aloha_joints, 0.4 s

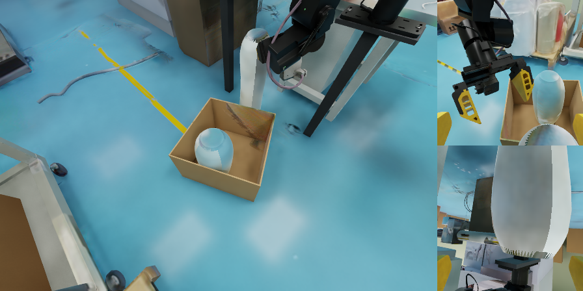R joints 157 125 49 -32 53 -75, -166 -69 507, 48 66 -58, -85 52 -10, 94. L joints -75 102 16 45 72 45, -88 3 616, -86 -47 -21, -46 88 -9, 94. Camera -707 -315 870, 34 37 -87, 65 -76 -7
[-1.312, 1.778, 0.272, 0.792, 1.264, 0.783, 1.00, 2.744, 2.180, 0.849, -0.553, 0.925, -1.312, 1.00]

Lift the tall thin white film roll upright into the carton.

[-1.233, 2.038, 0.204, 0.833, 1.260, 0.952, 1.00, 2.744, 2.291, 0.933, -0.446, 0.989, -1.239, 1.00]
